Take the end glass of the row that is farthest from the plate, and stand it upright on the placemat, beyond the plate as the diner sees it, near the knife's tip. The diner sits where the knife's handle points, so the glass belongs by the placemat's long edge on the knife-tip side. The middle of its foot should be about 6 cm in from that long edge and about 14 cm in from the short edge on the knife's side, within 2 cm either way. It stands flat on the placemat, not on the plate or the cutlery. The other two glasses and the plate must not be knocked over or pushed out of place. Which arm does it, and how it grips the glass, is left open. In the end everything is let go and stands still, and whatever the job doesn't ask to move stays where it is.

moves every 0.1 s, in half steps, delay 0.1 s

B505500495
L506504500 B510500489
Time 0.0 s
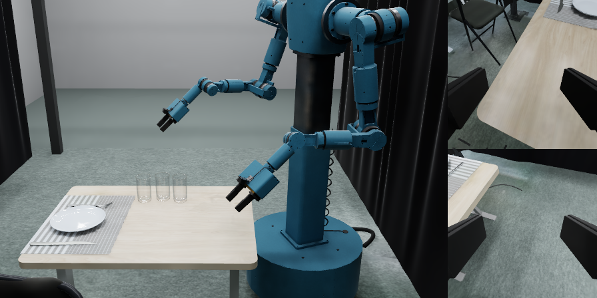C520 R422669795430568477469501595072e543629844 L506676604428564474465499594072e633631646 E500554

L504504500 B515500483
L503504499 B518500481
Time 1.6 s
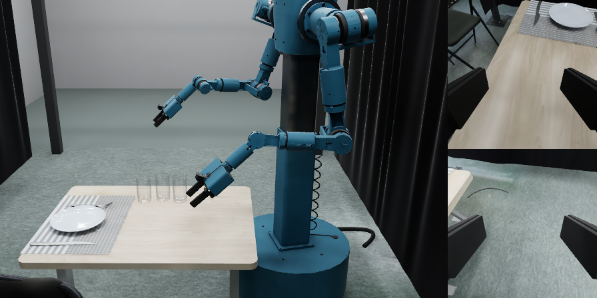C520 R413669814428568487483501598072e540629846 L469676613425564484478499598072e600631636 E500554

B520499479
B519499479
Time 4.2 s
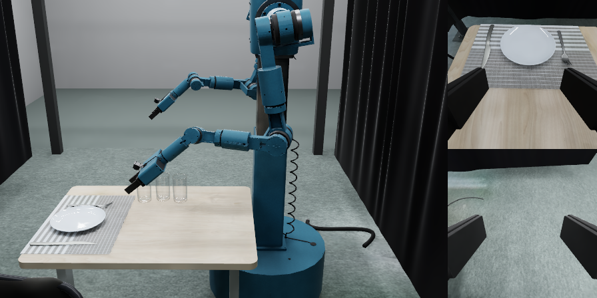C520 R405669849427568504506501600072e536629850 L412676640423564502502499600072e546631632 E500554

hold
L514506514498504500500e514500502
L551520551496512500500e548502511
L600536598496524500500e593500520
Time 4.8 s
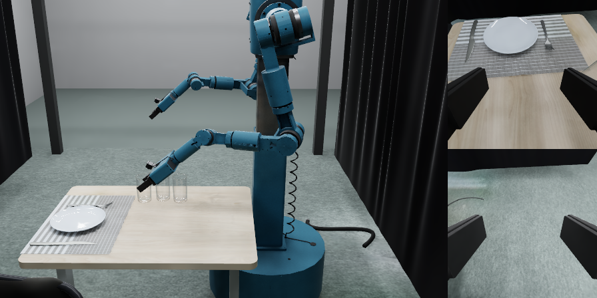C520 R405669849427568504506501600072e536629850 L426680655424564510514502599072e559631635 E500554

L672510647502532500500e645468534
L660492630506526502500e633460530
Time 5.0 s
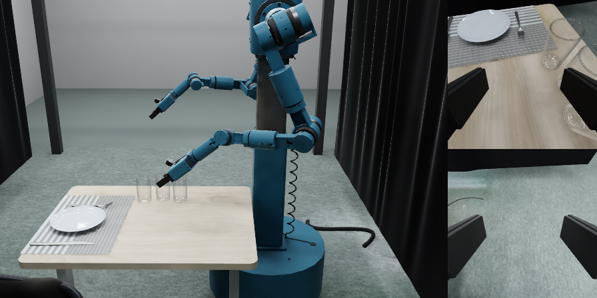C520 R405669849427568504506501600072e536629850 L443682671425563519526502596072e574629638 E500554

L627484601506518502500e607460523
L580488558504510500500e564472516
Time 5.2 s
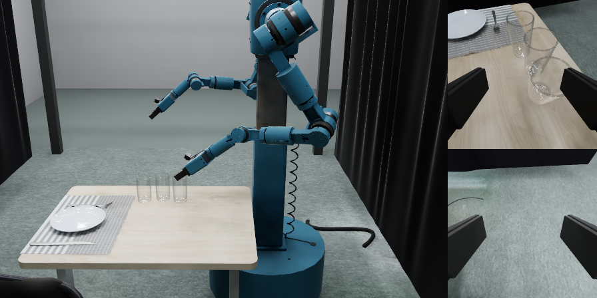C520 R405669849427568504506501600072e536629850 L459681683426562527534501594072e586625641 E500554

L531494523e526488507
L506498504
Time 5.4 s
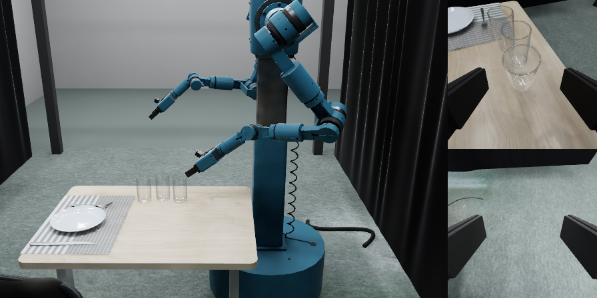C520 R404669849427568504506501600072e535629850 L467681688427562529537499593072e593622643 E500554

hold
hold
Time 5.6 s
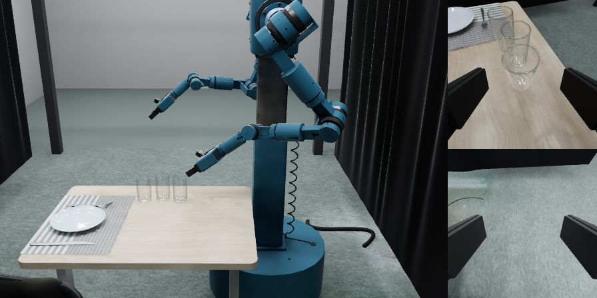C520 R404669848427568504506501600072e535629850 L467680688427562529537499593072e593622643 E500554

hold
L492510500
L484518502
L480520500
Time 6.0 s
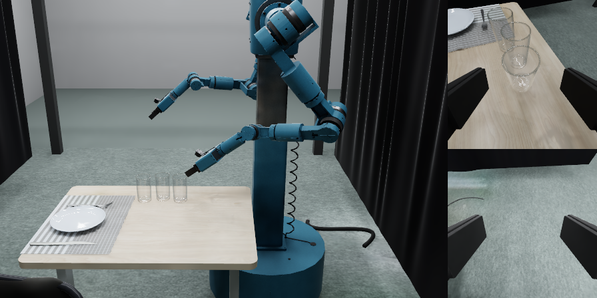C520 R404669848427568504506501600072e535629850 L466681688427562530537500593072e592622643 E500554

L482516500498502502500
L482516502e478510491
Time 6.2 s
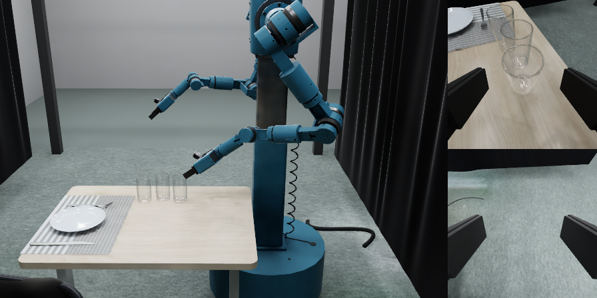C520 R404669848427568504506501600072e535629850 L464683688427562530538500593072e590623643 E500554

L482520506e478510493
L482520506
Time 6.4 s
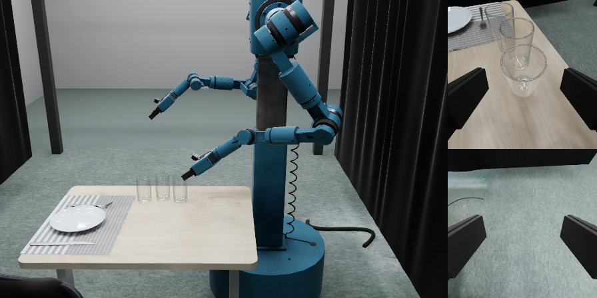C520 R404669848427568504506501600072e535629850 L462685689427561530538500593072e588624643 E500554

L490512504
L490512504
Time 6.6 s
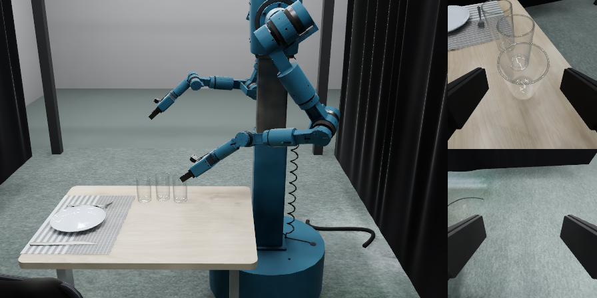C520 R404669848427568504506501600072e535629850 L461687690427561530538501592072e586625643 E500554

L486518504
L484518504
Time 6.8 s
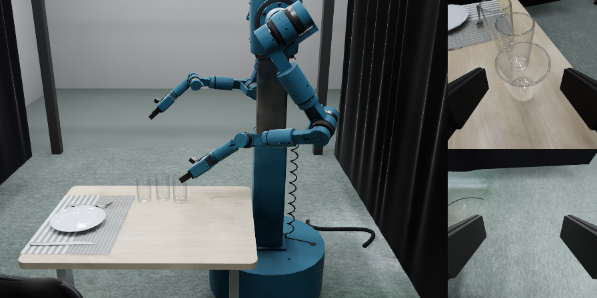C520 R404669848427568504506501600072e535629850 L459688690427561530538501592072e585626643 E500554

L486514504
L488512504
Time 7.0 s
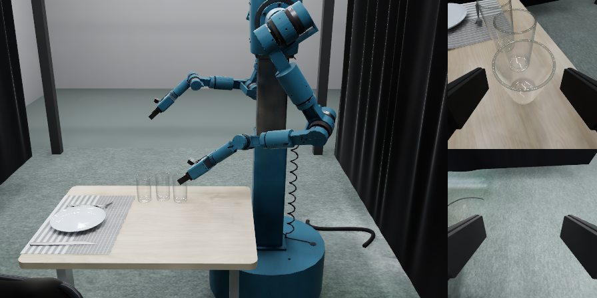C520 R404669848427568504506501600072e535629850 L458690691427561530538501592072e583626644 E500554

L490512504
L490510504e486506494
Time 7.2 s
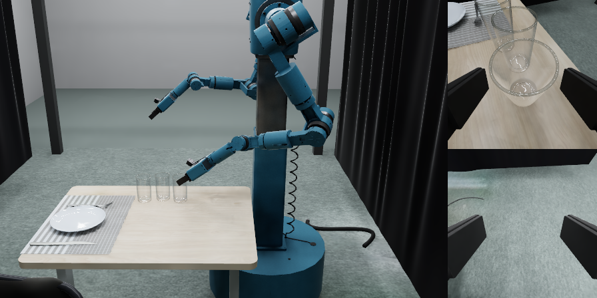C520 R404669848427568504506501600072e535629850 L457692691427561530538501592072e582627645 E500554

L490510502e486506492
L492510502
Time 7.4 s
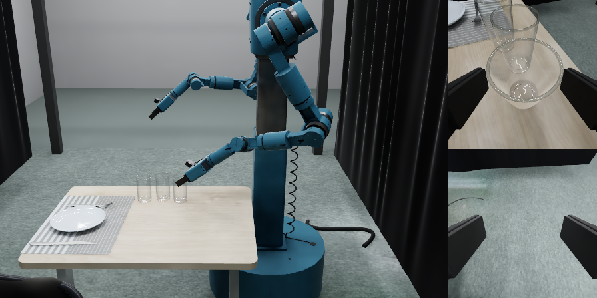C520 R404669848427568504506501600072e535629850 L456693691427561530538500593072e581627645 E500554

L492508502
L494506502
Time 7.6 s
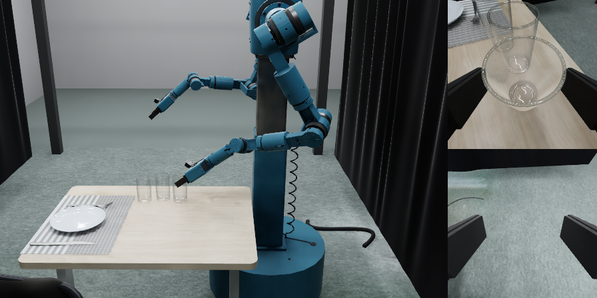C520 R404669849427568504506501600072e535629850 L455694692427561530538501592072e580627645 E500554

L494504502
L494506502
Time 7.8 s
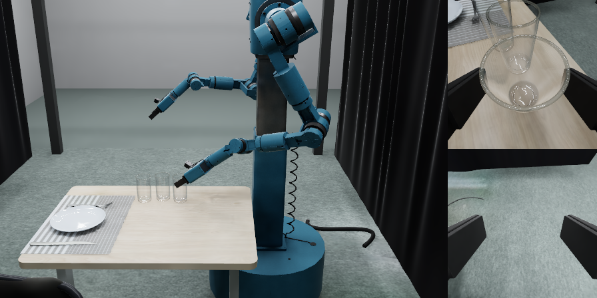C520 R404669849427568504506501600072e535629850 L454694692427561530538501592072e579628645 E500554

L494506502
L496504502
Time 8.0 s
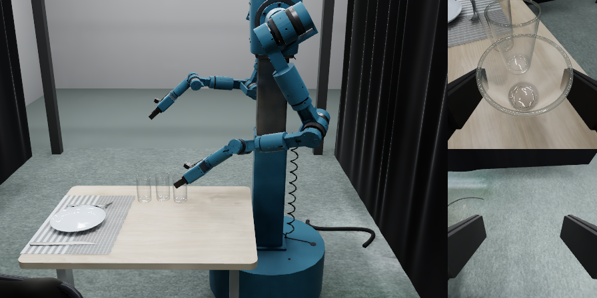C520 R404669849427568504506501600072e535629850 L454695692427561530538501592072e578628646 E500554

L496504502
L496504500e492502490
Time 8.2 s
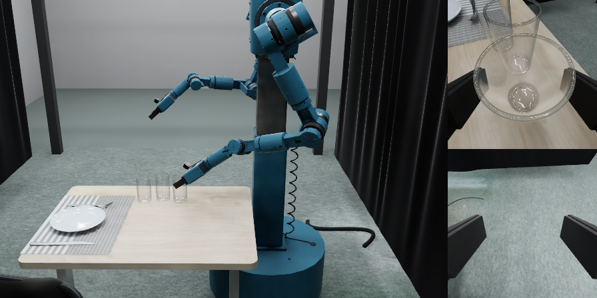C520 R404669849427568504506501600072e535629850 L454695692427561530538501592072e578628646 E500554

L496504500e492502488
L498504502
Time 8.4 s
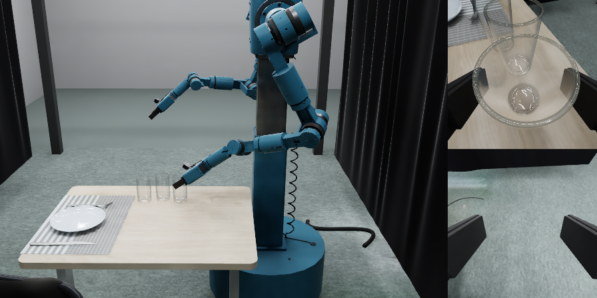C520 R404669849427568504506501600072e535629850 L453696692427561529537500593072e577628645 E500554

L498504502
L496504500
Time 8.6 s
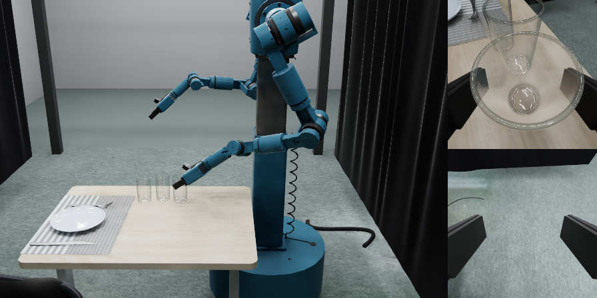C520 R404669849427568504506501600072e535629850 L453696692427561529538501593072e577628645 E500554

L496504500
L496502502
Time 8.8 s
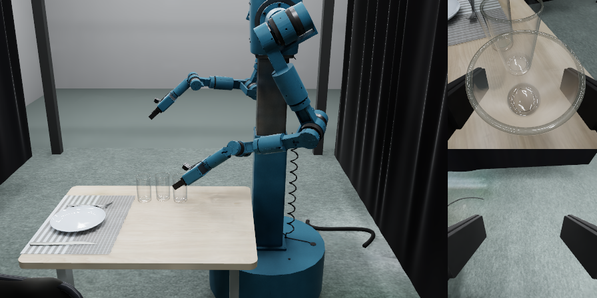C520 R404669849427568504506501600072e535629850 L453697693427561530538501592072e576628645 E500554

L496502502
L496504500
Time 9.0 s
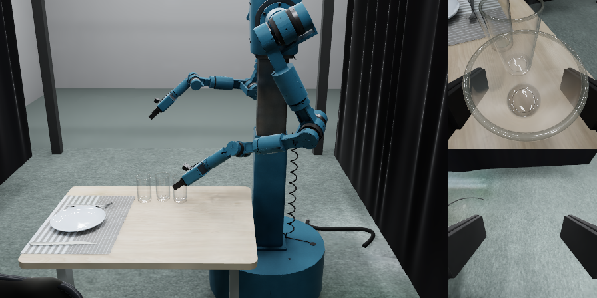C520 R404669849427568504506501600072e535629850 L452697693427561530538501592072e576629645 E500554

L496504500
hold
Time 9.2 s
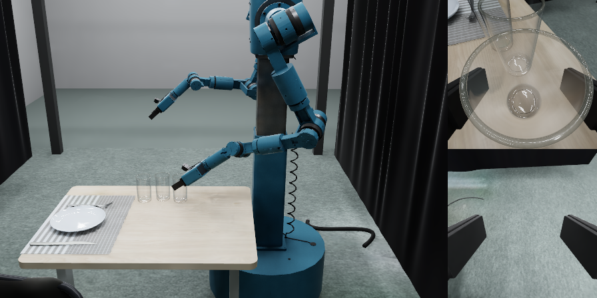C520 R404669849427568504506501600072e535629850 L452697693427561530538501592072e575629645 E500554

L498502500502500500495
L500502500502500500495e496502490
